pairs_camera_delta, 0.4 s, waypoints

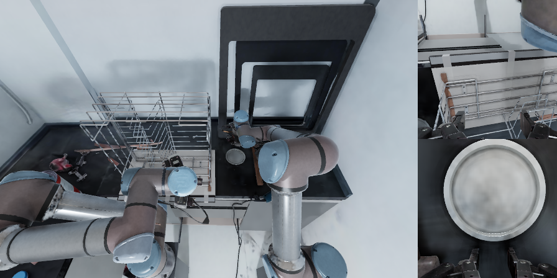R 186 41 1174, 5 52 85, -99 -11 13, 40. L -108 174 749, -13 21 97, -99 -13 -11, 73. Camera 945, -2 -65 -76

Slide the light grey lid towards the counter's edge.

R: position x=-1 y=+1 z=+1 rotation rx=-0.1 ry=+0.0 rz=+0.7 grip=-1 | L: position x=+84 y=+24 z=+46 rotation rx=+9.2 ry=-2.9 rz=+20.7 grip=-1
